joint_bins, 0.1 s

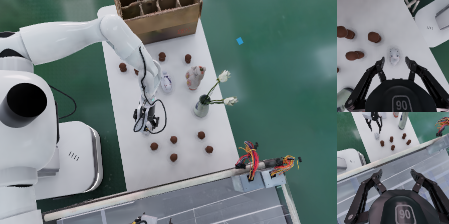R joints 136 -8 -88 73 -65 -93 12, 342 -353 339, 27 44 -85, 94 -32 13, 95. L joints -106 73 118 -61 67 52 -8, 326 45 65, -16 -27 -95, -88 48 1, 72. Camera 404 -215 1333, 4 24 -97, 99 -15 0

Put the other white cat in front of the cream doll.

128 128 128 128 128 128 128 245 128 128 128 128 128 128 128 187
